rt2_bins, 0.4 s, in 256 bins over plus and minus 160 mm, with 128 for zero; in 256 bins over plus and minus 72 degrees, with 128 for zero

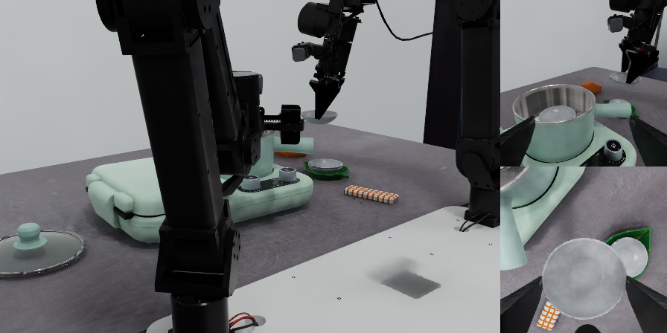R 337 -232 165, 18 11 -98, 61 -79 2, 78. L 246 30 193, 70 -72 -1, -72 -70 0, 87. Camera -440 593 361, 75 -61 -27, -63 -78 0

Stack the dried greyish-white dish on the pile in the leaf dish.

0 132 105 105 129 128 104 66 128 128 128 128 128 128 0
